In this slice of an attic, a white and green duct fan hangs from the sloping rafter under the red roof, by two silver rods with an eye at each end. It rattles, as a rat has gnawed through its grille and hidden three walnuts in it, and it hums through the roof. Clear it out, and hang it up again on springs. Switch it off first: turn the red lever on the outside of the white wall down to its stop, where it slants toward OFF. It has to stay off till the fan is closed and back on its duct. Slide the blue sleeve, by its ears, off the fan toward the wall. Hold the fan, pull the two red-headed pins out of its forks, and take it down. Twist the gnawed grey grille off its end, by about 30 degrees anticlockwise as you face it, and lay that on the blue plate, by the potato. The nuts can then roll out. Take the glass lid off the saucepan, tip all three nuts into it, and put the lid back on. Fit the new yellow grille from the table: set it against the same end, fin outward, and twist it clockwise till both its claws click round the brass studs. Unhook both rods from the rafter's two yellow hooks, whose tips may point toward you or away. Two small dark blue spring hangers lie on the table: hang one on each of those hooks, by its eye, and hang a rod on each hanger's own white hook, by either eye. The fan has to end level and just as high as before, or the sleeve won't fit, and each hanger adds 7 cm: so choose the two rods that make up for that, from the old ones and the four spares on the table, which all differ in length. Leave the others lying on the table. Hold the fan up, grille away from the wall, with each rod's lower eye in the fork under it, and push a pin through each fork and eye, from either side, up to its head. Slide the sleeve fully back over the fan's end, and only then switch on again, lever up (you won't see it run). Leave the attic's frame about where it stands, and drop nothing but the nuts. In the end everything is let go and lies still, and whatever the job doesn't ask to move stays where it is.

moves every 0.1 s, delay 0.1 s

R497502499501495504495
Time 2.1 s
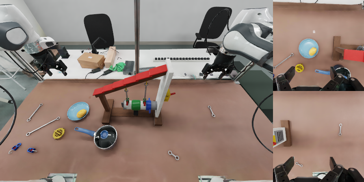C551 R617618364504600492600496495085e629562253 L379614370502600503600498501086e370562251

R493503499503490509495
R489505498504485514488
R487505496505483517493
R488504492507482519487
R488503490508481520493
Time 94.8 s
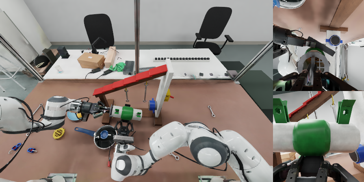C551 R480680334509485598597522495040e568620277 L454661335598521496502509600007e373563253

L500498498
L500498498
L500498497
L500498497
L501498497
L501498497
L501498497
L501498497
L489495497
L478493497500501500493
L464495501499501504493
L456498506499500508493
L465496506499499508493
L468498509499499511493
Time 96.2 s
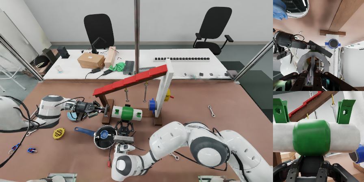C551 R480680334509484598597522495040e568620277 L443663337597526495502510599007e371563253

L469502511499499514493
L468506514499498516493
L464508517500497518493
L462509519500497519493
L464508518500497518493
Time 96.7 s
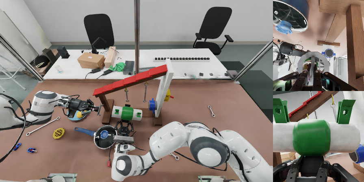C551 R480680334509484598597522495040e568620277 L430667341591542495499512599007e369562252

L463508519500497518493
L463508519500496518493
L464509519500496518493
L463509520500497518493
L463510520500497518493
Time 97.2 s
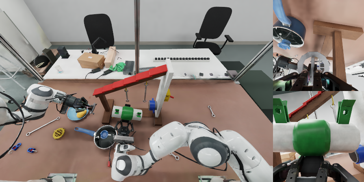C551 R480680334509484598597522495040e568620277 L414673348579561498494512599007e368562252

L464510521500497517493
L463512523499497517493
L462514524499497518493
L464515525499497517493
L464517526499497518493
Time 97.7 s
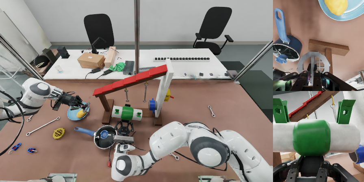C551 R480680334509484598597522495040e568620277 L399678354563577499488511599007e367563253

L463517527499497518493
L465516527500497517493
L464516527500497517493
L463516527500498517493
L464515527500498517493
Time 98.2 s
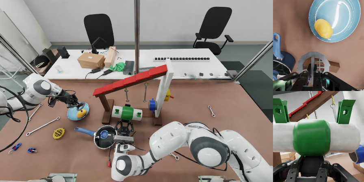C551 R480680334509484598597522495040e568620277 L385684360546589499483510598007e367564257

L464515528500498517493
L463515529500497518493
L466515529500497517493
L466515529500497517493
L466516530500498518493
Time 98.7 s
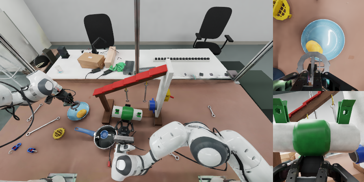C551 R480680334509484598597522494040e568620277 L368692366524597498477507597007e367567265

L471513528501498516493
L476515527501499514493
L482515525501499512493
L486515522501499510493
L492510519502500507493
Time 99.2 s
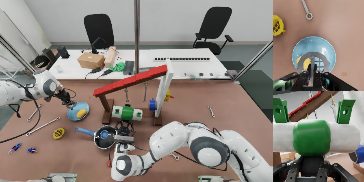C551 R480680334509484598597522494040e568620277 L355698372506600497474505596007e368571272

L498510517502500505493
L502509514503500503493
L504509513503500502493
L505508512503500502493
L506507511503500502493
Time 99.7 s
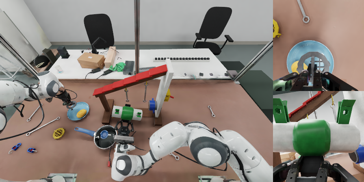C551 R480680334509484598597522494040e568620277 L352703374502600496473504596007e368573276

L507507511503501501493
L507507510
L507506510
L508504510
L508501510
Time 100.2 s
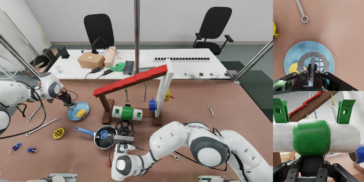C551 R480680334509484598597522494040e568620277 L352706374501600496473504596007e368574278

L509499510
L509498510
L509497510
L508498508
L506499506
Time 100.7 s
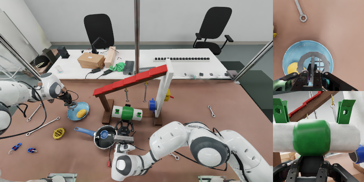C551 R480680334509484598597522494040e568620277 L353707375500600498474502597007e369575278

L504499504
L503499504
L502499504
L502499504
L503499504
L502499504
L502499504
L503499504
L502499504
L502499504
L502499504
L500507500
L498515497
L497522495
L497527493
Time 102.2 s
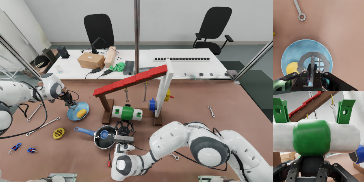C551 R480680334509484598597522494040e568620277 L353708376500600499474501597007e369575279

L498528494
L500527496
L502523498
L503519499
L504514499
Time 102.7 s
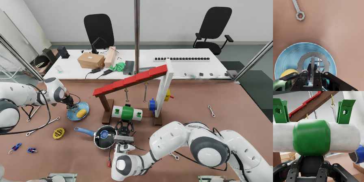C551 R480680334509484598597522494040e568620277 L351718374498600498474501596007e369579283

L504511500
L504506500501500497493
L504503500501500497493
L505501501501501497524
L505500501501501497524
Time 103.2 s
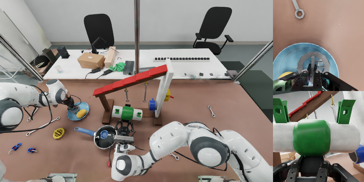C551 R480680334509484598597522494040e568620277 L351721374498600498473502596007e369580285

L505500501501501497524
L504500501501501497511
L504500501501500497500
L504500501501500497500
L504500501501500497500
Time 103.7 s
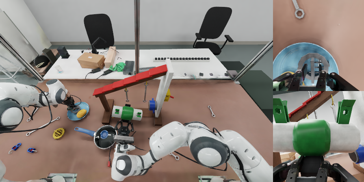C551 R480680334509484598597522494040e568620277 L351721374498600498473502596031e369580285

L504500501501500497500
L504500501501500497500
L503500501
L502500501
L501485500
L501470500
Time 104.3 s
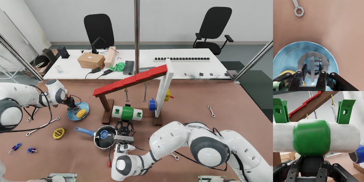C551 R480680334509484598597522494040e568620277 L352721374500600498473502596030e369580285

L513460491500502500500
L525452479
L536458468499504500509
L542467458498504501509
L542476453498503502509
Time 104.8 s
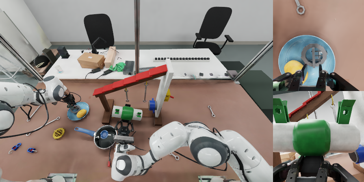C551 R480680334509484598597522494040e568620277 L358711375503600501476500597035e370575279

L529484459497502503500
L527486460498501504506
L527486462499502504505
L531485461499502504505
L525486467500501503500
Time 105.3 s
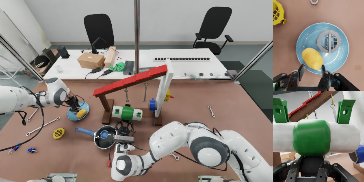C551 R480680334509484598597522494040e568620277 L372707364503600499481502598045e372569269

L526485467500501503505
L526485466500501504506
L530484463500502504505
L524486468501501504500
L526485466501501504505
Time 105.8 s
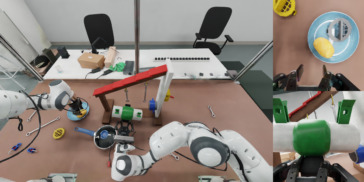C551 R480680334509484598597522494040e568620277 L384703355503600498484502599050e373566261

L526485465501501504505
L530485463501502504505
L522487468501501503500
L523486467501502503506
L524486466501502503506
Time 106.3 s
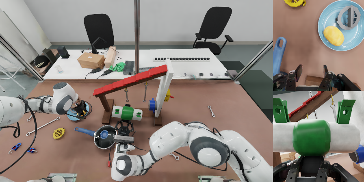C551 R480680334509484598597522494040e568620277 L396700346503600499488502599055e374563253

L528485464501502504505
L522487468501501504500
L523486467500501504505
L523486466500501504506
L527485463500501504506
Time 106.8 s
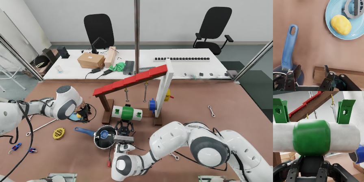C551 R480680334509484598597522494040e568620277 L407697338504600499491501600063e374561246

L520487467500501504500
L521486466500501504505
L521485465500501504505
L525485462500501504505
L519487468500501503500
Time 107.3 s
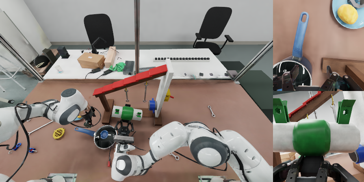C551 R480680334509484598597522494040e568620277 L419693329503600500495501600072e374560240

L520486467500501503506
L522486466500500503506
L526485463500500503505
L520487467
L521488467500500502504
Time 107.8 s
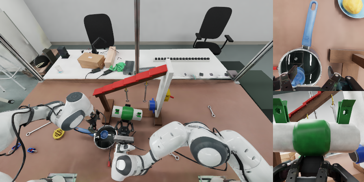C551 R480680334509484598597522494040e568620277 L430690320502600500499500600077e374560235

L518489469500500502505
L518490469499499502505
L516491471
L509492477
L503498483499498502500
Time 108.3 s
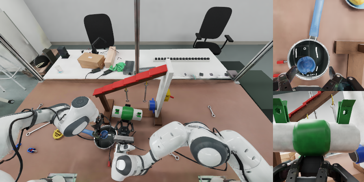C551 R480680334509484598597522494040e568620277 L439688312501600500502500600082e374560232

L498503487
L496507488499497501500
L497509489499497501500
L498511490
L500512492
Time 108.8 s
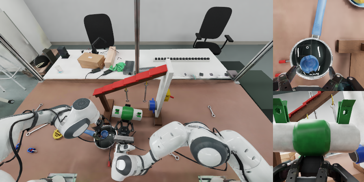C551 R480680334509484598597522494040e568620277 L440689310501600500503500600082e374560232

L500513493
L501514493
L501511494
L501508494
L501506495
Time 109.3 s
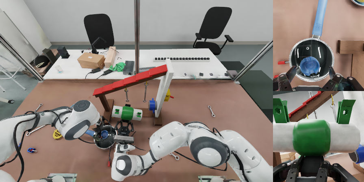C551 R480680334509484598597522494040e568620277 L439692310501600500503500600082e375560233

L501504495
L501504495
L501504495
L501504495
L501504495
L501504495
L501504495
L500503496
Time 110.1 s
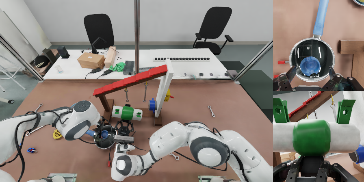C551 R480680334509484598597522494040e568620277 L440692309501600500501500600082e375560233

L499502498
L498500500
L498500502
L498499502
L498499502
L498499502
L498499502
L498499502
L498499502
L498499502
L498503502
L498507502
L498511501
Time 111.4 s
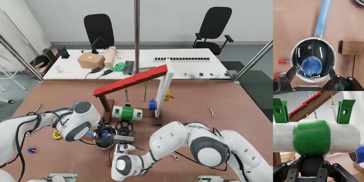C551 R480680334509484598597522494040e568620277 L440693308501600499500501600082e376560234

L499514501
L499514501
L499514501
L499511501
L499510501
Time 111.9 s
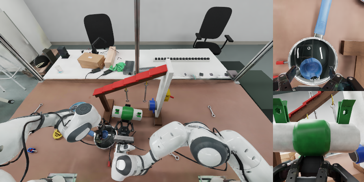C551 R480680334509484598597522494040e568620277 L440697308501600499500501600082e377560236

L498510501
L498509501
L498507501
L498504501
L498502501
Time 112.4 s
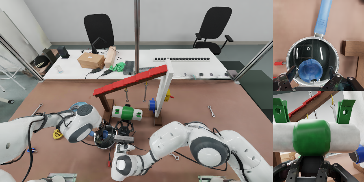C551 R480680334509484598597522494040e568620277 L440700308501600499500501600082e378560238

L498501502
L498501502
L498501502
L498501501
L498501501
L498501501
L498501501
L498501501
L498501501
hold
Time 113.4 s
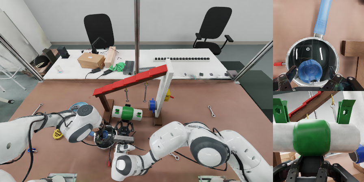C551 R480680334509484598597522494040e568620277 L440700308501600499500501600082e378560238

hold
hold
hold
hold
L500500501500500500460
L500500501500500500460
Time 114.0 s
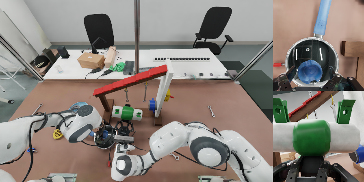C551 R480680334509484598597522494040e568620277 L440701308500600500500500600082e378560239

L500500501500500500460
L500500501501500500460
L500498500501500500460
L500498500501500500460
L500498500500500500460
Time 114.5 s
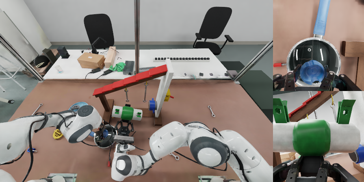C551 R480680334509484598597522494040e568620277 L440701308500600500500500600061e378560238

L500498500
L500498500
L500498500
L500498500
L500498500
L500498500
L500498500
L500498500
L500498500
L500498500
L500492500
L500486500
L499475502
L497463503
R498506491496499500490 L488459513
R496513482493498500490 L478460520
R496516479491498500490 L476467521
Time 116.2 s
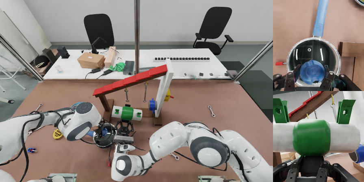C551 R479681333509486599597522495040e568620277 L438694310499600500499500600061e376560235

R496521471489497499490 L471472524
R496525466487497499490 L470475526
R497524467488497499490e502503504 L474478524500503500490
R497525464487496499490e502504505 L473476526500503500490
R498527464486496499490 L472475527500503500490
